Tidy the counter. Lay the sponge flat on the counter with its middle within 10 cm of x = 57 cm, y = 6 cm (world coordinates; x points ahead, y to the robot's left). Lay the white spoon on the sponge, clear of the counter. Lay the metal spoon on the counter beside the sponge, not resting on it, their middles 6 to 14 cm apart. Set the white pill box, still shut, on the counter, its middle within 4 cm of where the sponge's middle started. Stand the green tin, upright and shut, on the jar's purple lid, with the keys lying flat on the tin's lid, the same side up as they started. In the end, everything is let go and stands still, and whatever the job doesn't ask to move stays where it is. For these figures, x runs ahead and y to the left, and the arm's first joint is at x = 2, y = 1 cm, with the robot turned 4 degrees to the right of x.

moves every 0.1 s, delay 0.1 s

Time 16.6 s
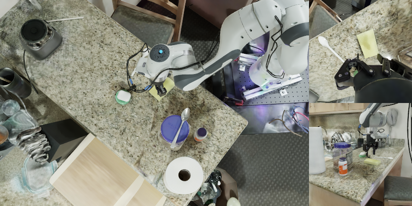C574 R501839360497600498534500406070e612733388

R459499490501530496500
R459499490501530496500
R459499489501531496500
R459499489502531496500
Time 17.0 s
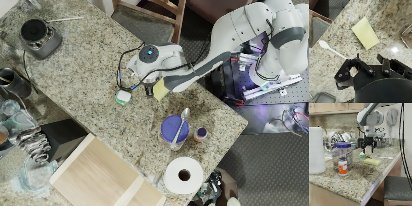C574 R492838358497600498510498401070e606737387

R459500490502531496500
R459501490502530496500
R460502490501529496500
R469503493502522496500
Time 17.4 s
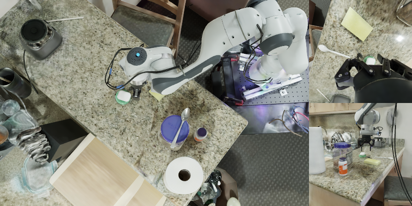C574 R481836355497600498480497402070e598743384

R472504493502518496500
R476504494502514496500
R478504494502512496500
R480505495502511496500
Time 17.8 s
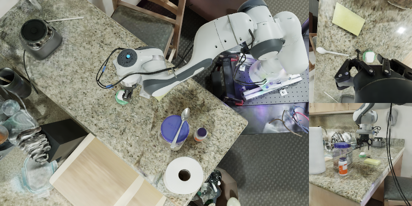C574 R475835353497600498469497405070e592748382

R484505497502509497500
R486507497502507497500
R488508497502505497500
R489509497502504497500
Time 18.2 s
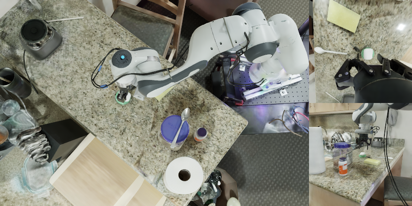C574 R471835352497600498465497406070e589750381

R489509497503504497500
R490509498503504496500
R493508499503504496500
R495508500503503497500
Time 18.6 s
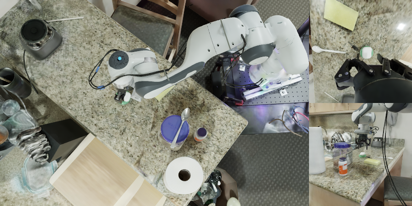C574 R469836351498600498465497406070e587753381

R497507501502503497500
R499506501502503497500
R499506501502503497500
R499506501502503497500
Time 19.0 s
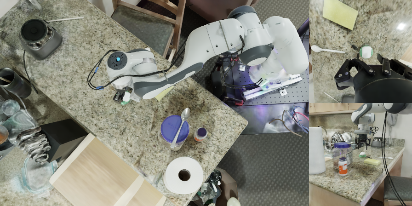C574 R469836351498600498465498407070e586754380

R498505501502503498500
R498504500502502499500
R498502499
hold
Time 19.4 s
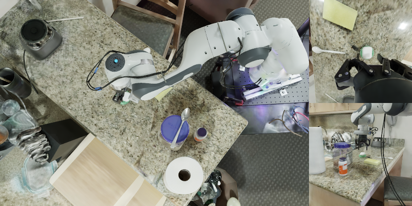C574 R468838351500600500462500407070e585756380

R500498501
R501498502
R501498503
R501499502
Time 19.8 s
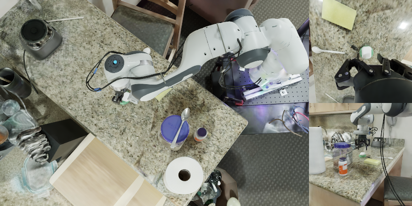C574 R468838351500600500462500407070e584756379

R502499502
R502499501
R502500501
R502499501
R502499501
R502499501
R502500501
R502500501
R502500501
R502500500
R502500500
R502500500
hold
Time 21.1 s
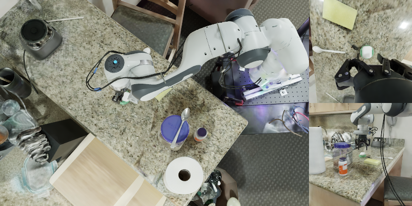C574 R468838352500600501462500407070e584756379

hold
hold
hold
hold
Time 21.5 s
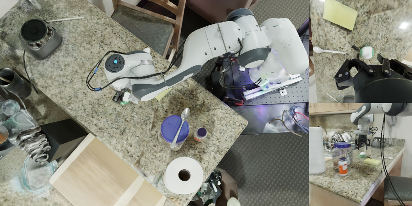C574 R469838351501600501463501407070e585756379

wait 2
R498507500499497500500
R498514499499495500500
R497514499499495500500
R495516499499495501500
R493516500499496501500
R492517500499497502500
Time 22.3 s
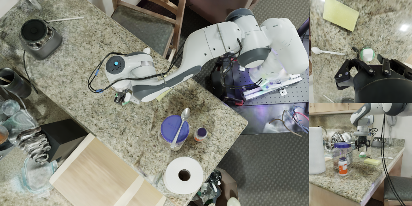C574 R470841351502600501465501406070e585756379

R491516500
R491516500
R491515500
R491515500
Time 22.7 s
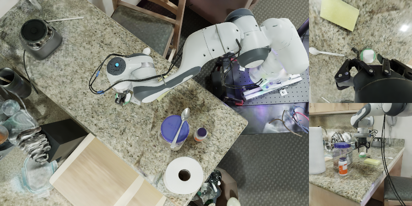C574 R470845351501600500466501406070e584756379

R491514500
R491511500
R491508500
R490506500
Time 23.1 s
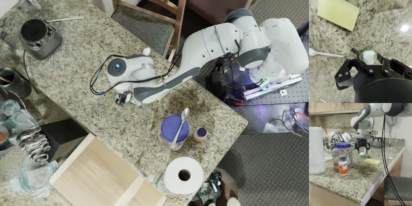C574 R470846351501600500466501406070e584757379

R490505500
R492505500
R493504499
R495502499
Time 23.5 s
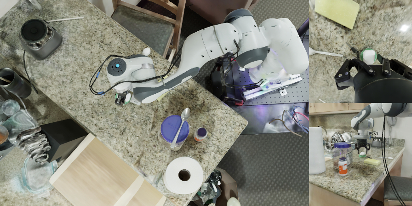C574 R469848352500600500467500406070e584757379

R496500498
R497498498
R498498498
hold
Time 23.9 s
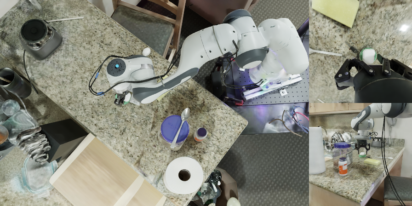C574 R468848351499600500467499405070e583758379

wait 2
R502500500
R502500500
R502500500
R502499500
R502499500
R502499500
R502500500
